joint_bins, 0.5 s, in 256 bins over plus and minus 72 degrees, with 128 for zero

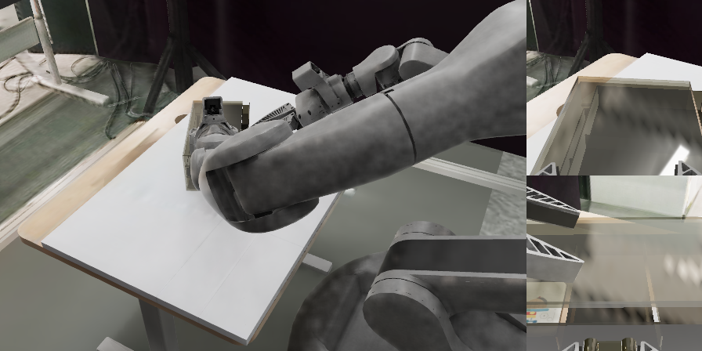R joints -67 -22 -1 -119 9 -40 22, 551 -147 86, 75 41 -53, 48 -88 0, 34. L joints -16 42 107 -87 -70 -7 -1, 620 -63 117, 52 -72 -45, -81 -58 0, 71. Camera 56 753 811, 36 -68 -64, -88 -48 1

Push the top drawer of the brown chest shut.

133 129 125 132 127 127 127 102 128 128 128 128 128 128 128 152
